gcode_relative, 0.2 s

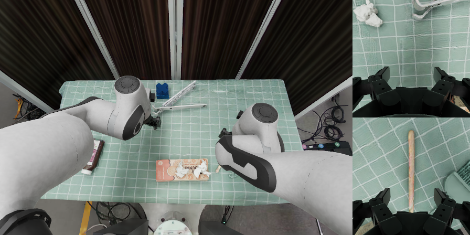R 426 -241 87, 0 0 -100, -46 -89 0, 74. L 490 134 109, 0 -1 -100, -7 -100 1, 74. Camera 200 -11 881, 40 2 -92, 4 -100 0

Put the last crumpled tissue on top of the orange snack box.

T1 G91 G1 X0.0 Y0.0 Z0.0 A0.0 B0.0 C0.0 S73.7
T2 G91 G1 X21.3 Y17.7 Z-3.1 A-0.1 B0.3 C3.9 S74.5
